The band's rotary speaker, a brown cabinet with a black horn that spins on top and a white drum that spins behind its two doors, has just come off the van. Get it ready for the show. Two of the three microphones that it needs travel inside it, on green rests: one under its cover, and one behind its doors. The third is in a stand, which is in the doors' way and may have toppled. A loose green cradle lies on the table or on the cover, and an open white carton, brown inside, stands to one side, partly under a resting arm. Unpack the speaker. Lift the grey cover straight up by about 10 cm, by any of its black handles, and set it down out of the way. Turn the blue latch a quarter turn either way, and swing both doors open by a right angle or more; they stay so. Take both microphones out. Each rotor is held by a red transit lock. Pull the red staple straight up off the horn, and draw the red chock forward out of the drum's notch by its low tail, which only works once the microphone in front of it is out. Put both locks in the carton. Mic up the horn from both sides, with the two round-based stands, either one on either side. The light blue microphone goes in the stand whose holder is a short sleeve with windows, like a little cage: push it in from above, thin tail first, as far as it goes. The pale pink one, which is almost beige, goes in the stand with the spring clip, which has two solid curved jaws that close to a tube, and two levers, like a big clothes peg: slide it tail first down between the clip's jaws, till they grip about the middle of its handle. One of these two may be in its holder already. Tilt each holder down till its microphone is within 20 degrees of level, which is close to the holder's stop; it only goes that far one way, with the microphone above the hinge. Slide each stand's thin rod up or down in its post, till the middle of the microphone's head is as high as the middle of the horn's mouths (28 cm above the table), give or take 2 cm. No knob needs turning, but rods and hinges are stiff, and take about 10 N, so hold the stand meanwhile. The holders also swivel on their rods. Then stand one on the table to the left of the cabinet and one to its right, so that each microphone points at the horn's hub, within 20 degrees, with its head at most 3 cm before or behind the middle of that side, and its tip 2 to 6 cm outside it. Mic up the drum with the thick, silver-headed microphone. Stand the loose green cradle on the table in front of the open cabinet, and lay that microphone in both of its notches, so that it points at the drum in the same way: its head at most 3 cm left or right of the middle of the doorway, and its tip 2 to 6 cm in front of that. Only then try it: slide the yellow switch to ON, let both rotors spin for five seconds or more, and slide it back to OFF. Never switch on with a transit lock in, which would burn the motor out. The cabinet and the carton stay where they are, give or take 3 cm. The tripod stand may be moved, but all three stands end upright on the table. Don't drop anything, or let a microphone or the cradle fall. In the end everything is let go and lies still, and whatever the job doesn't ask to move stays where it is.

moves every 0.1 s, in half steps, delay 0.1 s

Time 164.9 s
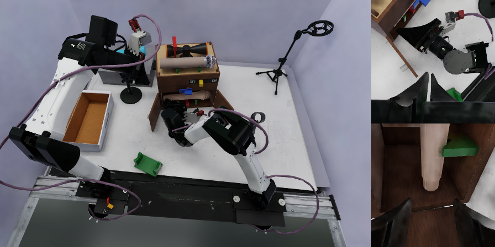C557 R485696402500524597510597476050 L471633377568562540565476428000

R510506535502506501500 L498504495
R507504529502506501500 L498504495
R505504528 L498504495
R504506525502504501500 L499502497
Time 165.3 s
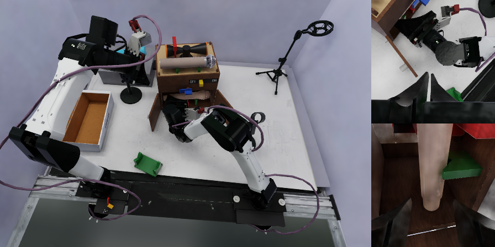C557 R487697408503523597507597477050 L471633377568562540565476428000

R509508521
R509508521500504500500
R507506520500504500500
R504504521
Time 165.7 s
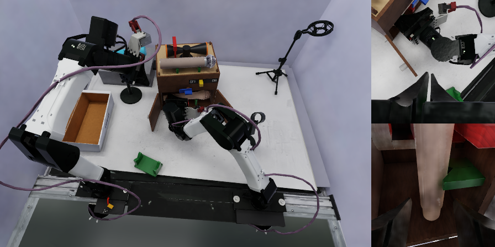C557 R488698412505522597506597477050 L471633376568562539565476428000

R504506521499504502500
R506510515
R505512507
R505512503
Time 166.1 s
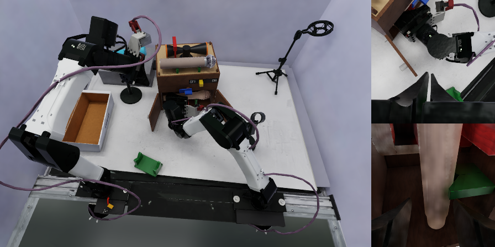C557 R487697414506521598504598479050 L471633376568562539565476428000

R504512500
R504512500
R504512500
R504512500
R504512500
R504512500
R504510500
R503508502
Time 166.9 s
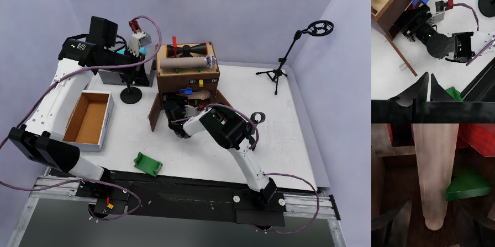C557 R488698414506522597504597478050 L471633376568562539565475428000

R502504501
hold
hold
hold
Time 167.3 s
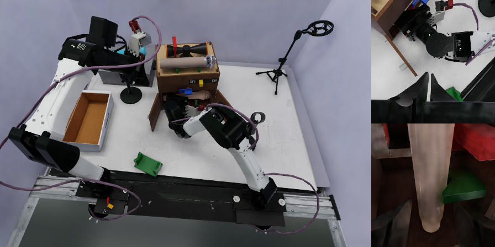C557 R488699415507522597505597477050 L471633376568562539565475428000

hold
R498498499500500500460
R498498499500500500460
R498498499502500501460
R501504498501500498471
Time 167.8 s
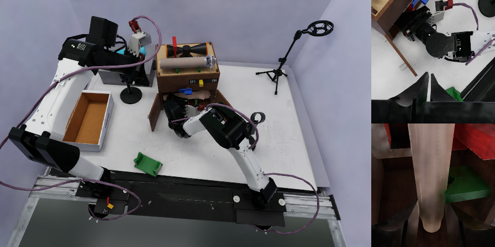C557 R488698415507522597504597477030 L471633376568562539565475428000

R501500498501500498471
R501500498501500498471
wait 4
R499486493
R501470487
R505466464
R512462442
R515460417
